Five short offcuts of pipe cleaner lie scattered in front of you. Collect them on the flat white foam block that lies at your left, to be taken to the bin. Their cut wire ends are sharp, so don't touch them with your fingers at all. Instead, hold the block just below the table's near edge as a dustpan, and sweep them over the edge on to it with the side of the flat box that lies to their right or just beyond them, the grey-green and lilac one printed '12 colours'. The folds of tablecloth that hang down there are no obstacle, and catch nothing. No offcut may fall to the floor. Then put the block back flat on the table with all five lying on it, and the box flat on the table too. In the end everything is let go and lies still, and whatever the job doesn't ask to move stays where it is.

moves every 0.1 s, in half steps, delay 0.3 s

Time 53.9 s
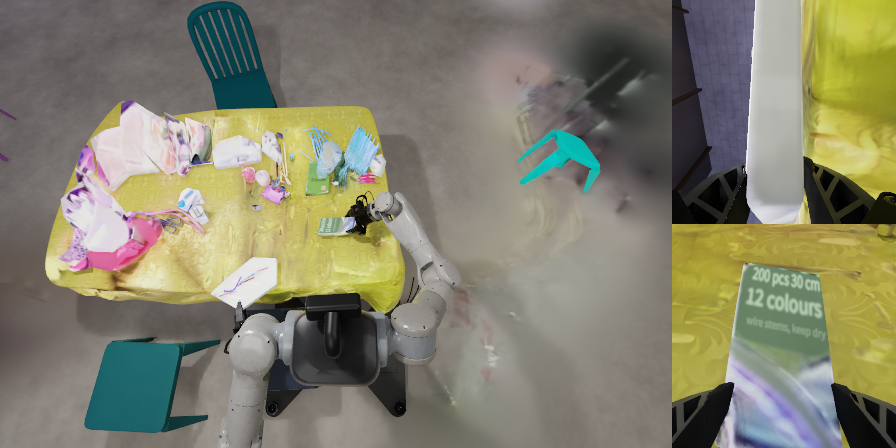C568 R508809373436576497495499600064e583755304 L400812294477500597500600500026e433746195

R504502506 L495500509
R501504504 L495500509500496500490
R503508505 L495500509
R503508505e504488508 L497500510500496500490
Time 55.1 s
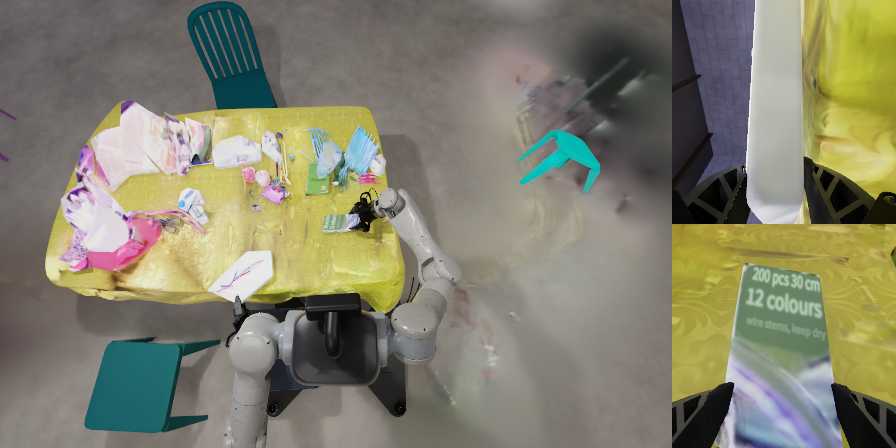C568 R512811376436577497495500600064e583753306 L397812300469500595500600501026e435750197

R498508499 L500508500
R498508499 L500510500
R498510499e503492503 L500508500
R500510500e505492504 L500508500
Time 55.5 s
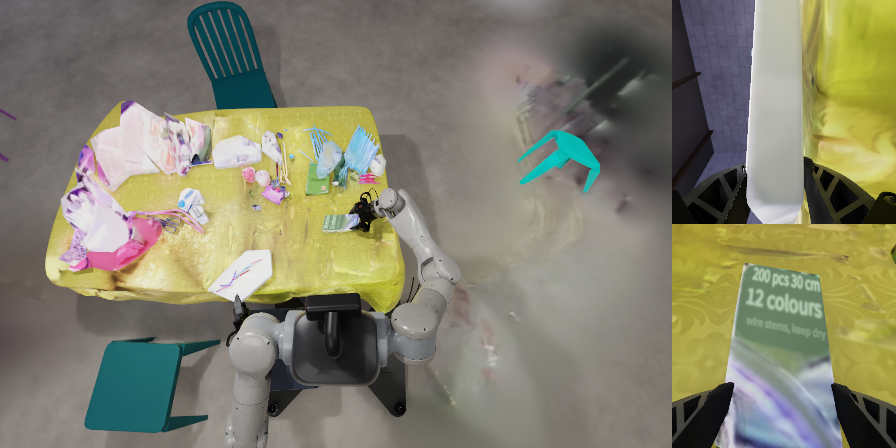C568 R512811377436576498496499600064e583753306 L397813300468500595500600501026e436751197

R504510501 L500508500
R502508501 L502508501
R500508500 L502508501
R500506500 L502506501
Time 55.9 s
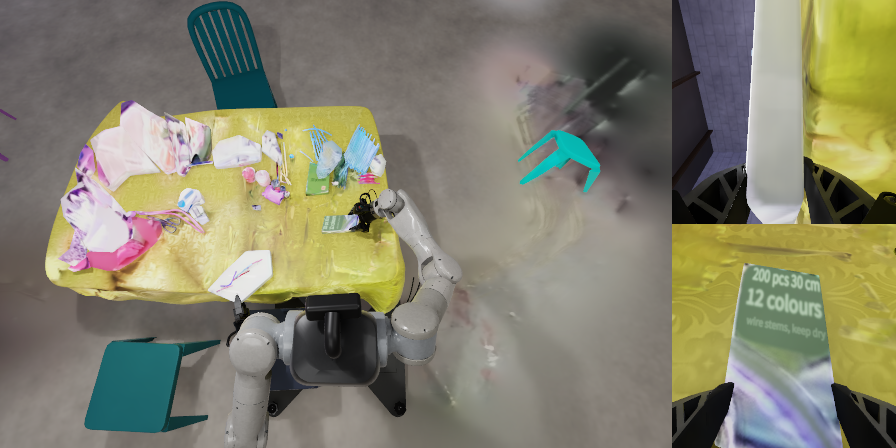C568 R511813377436576497495500600064e583752307 L396814300468500595500600500026e436752198

R500506500
R500506500
R500506500
R500504500
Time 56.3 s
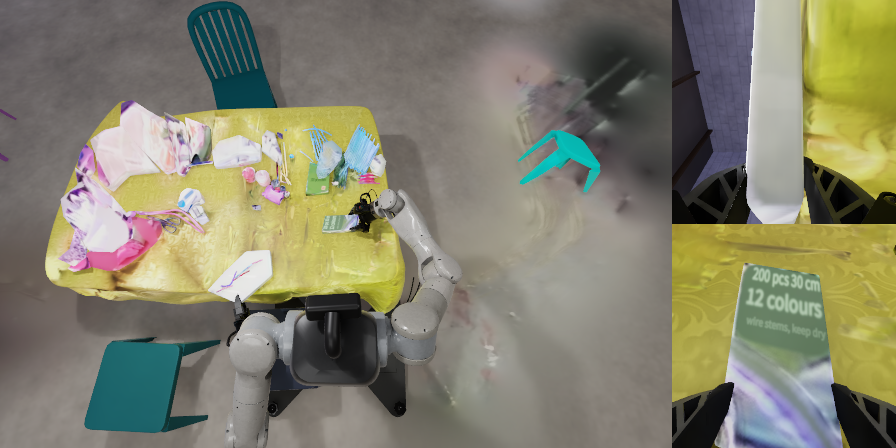C568 R511813377435576497495499600064e583752307 L396815300468500595500600500026e436752198

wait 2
L500500500500498500540
L500500500500498500540
L501500498500500500540
L500500500500500500529
L504500489500500500515
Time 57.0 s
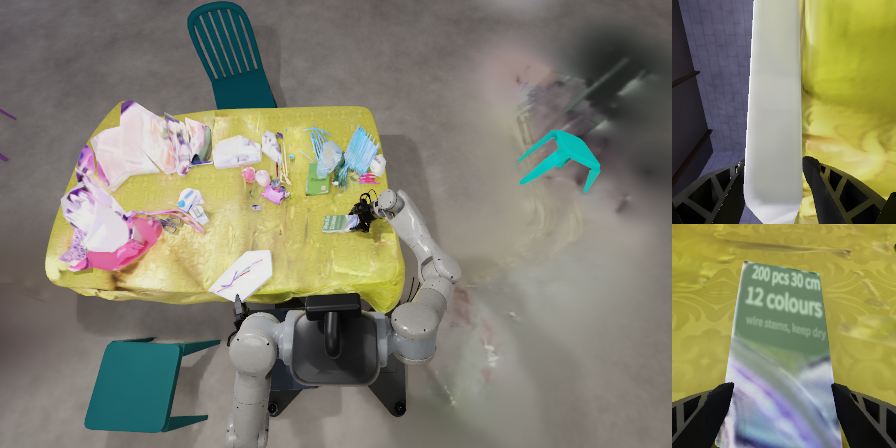C568 R511814377436577498496499600064e583752307 L397815300467500595500600500044e436752198

L508500475499500502506
L509502471
L509504473
L509502471
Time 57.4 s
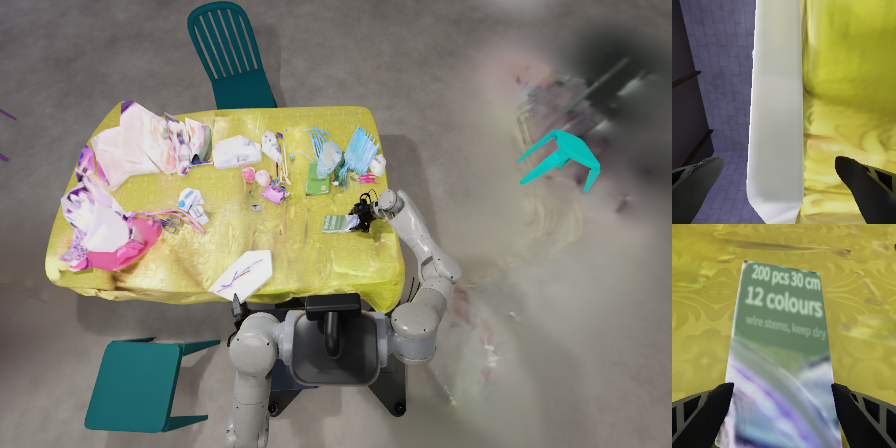C568 R511814377436577498496499600064e583752307 L397815298468499595500600501082e436752198

L509502471
L507504471
L507506471
L503508478498502499500
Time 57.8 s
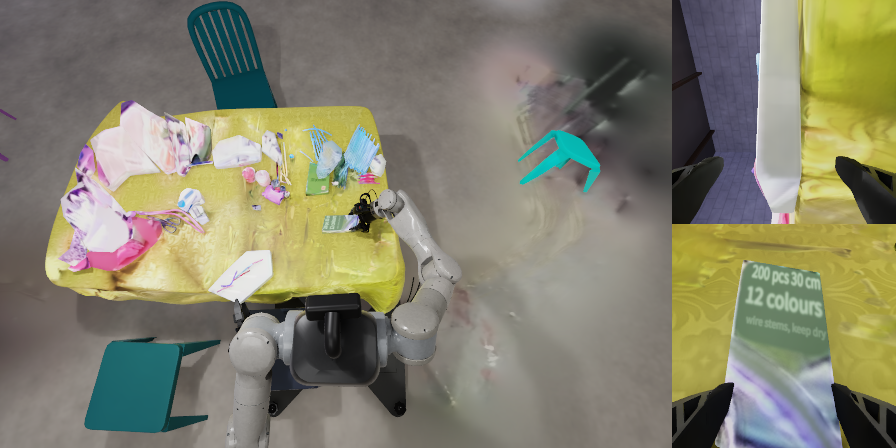C568 R511814377436577498496500600064e583752307 L399815293467499595499600501082e437750196

L498510487
L491514495500506500500
L486518498500510500500
L481520500498512499500
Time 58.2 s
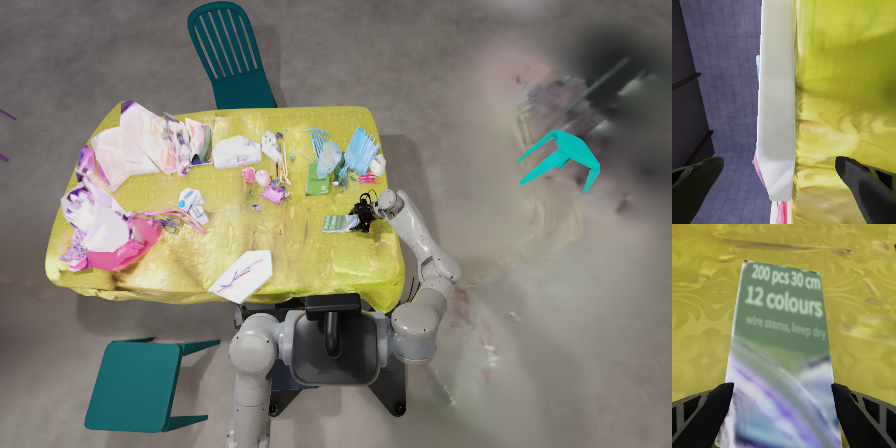C568 R511814377436577498496500600064e583752307 L400816289468500595500600500082e437749196

L479522500498510499500
L480522502500510500500
L480522502499510502500
L480524502499512502500
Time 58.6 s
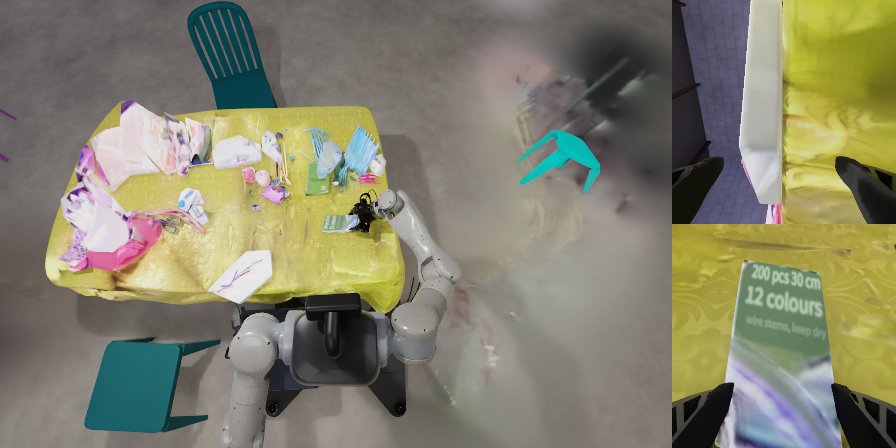C568 R511814377436577498496500600064e583752307 L398819289475500597500600500082e433750198

L485520501500510500500
L489514503
L494512506498504499500
L500508515
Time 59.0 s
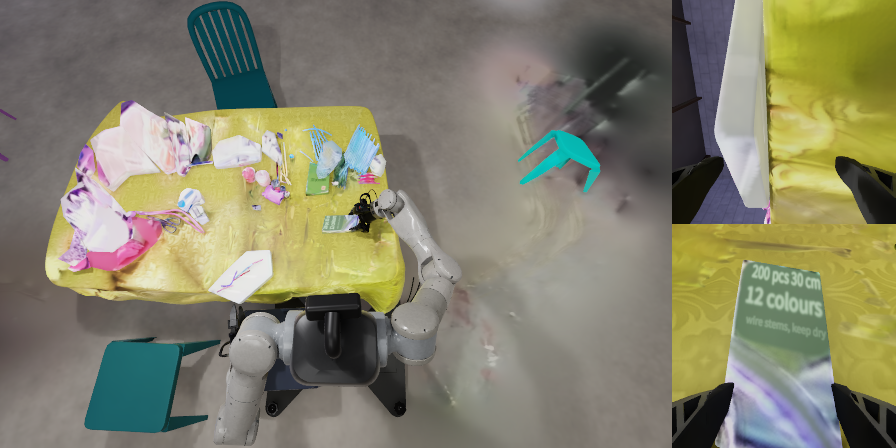C568 R511814377436577498496500600064e583752307 L394823290483499599500600500082e428754202

L502504520
L509502524
L510498528
L510498526
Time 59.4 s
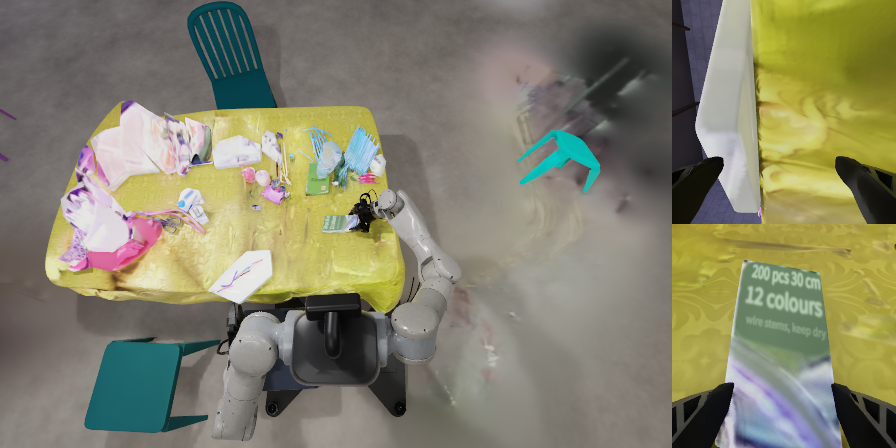C568 R511814377436577498496500600064e583752307 L393825293486501599500600499082e426756204

L508498526
L510500528e493506508
L510498528e491506508
L505498516
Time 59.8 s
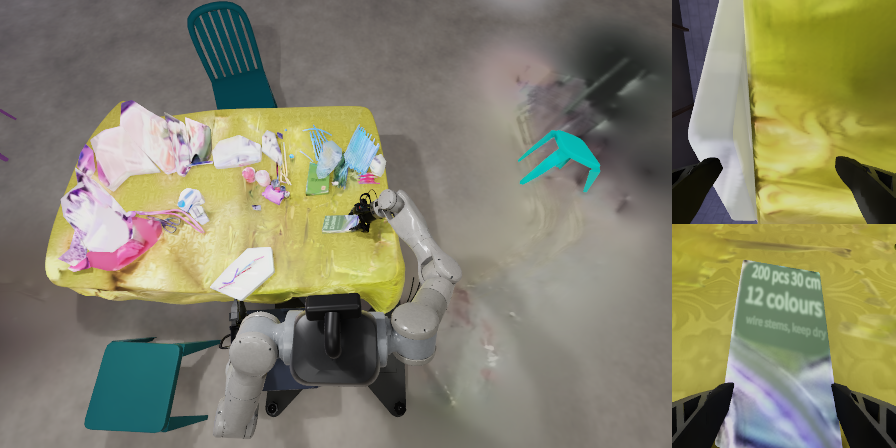C568 R511814377436577498496500600064e583752307 L395825298486501599500600499082e426757205

L504500514
L505500518
L506498521
L507498519
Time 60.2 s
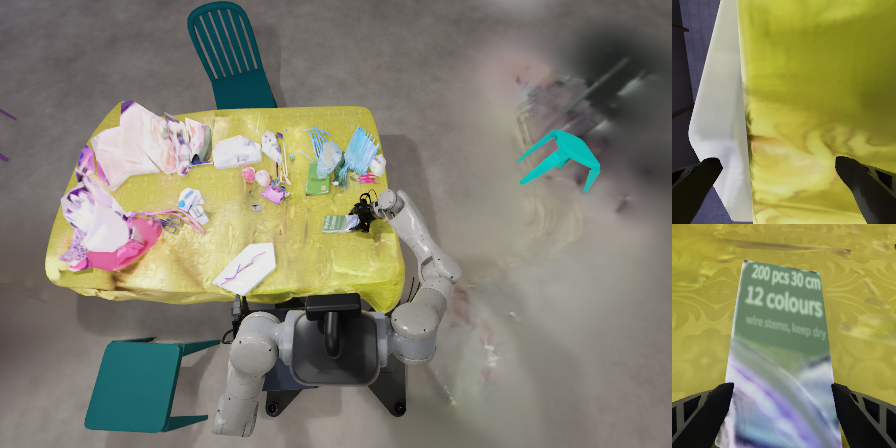C568 R511814377436577498496500600064e583752307 L396825302486500599500600500082e425757206

L505500512
L503500509
L505500512
L504500514
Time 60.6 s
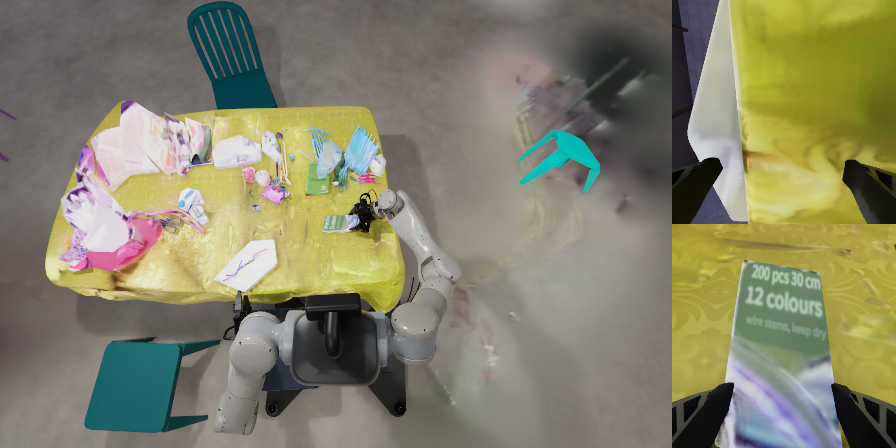C568 R511814377436577498496500600064e583752307 L397825306486500599500600500082e425758207

L505498512
L503500509
L503500505
hold
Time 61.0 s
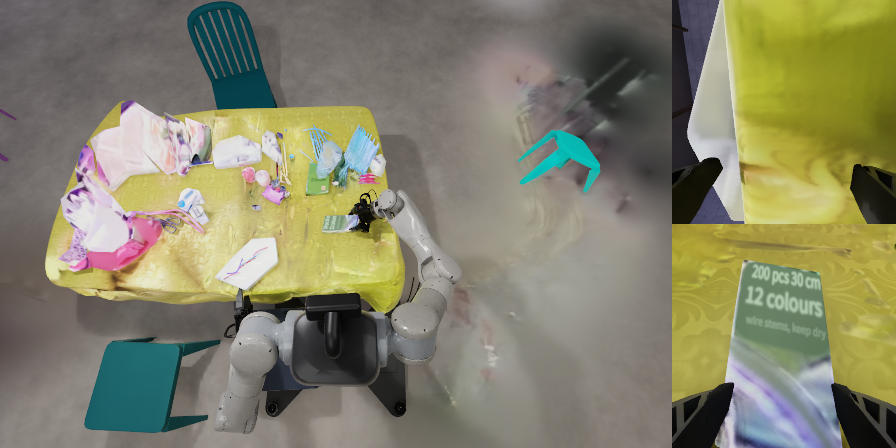C568 R511814377436577498496500600064e583752307 L398825308486500599500600500082e425759208

L502500501
hold
L502488488
L502474475
L500482481
L499494496
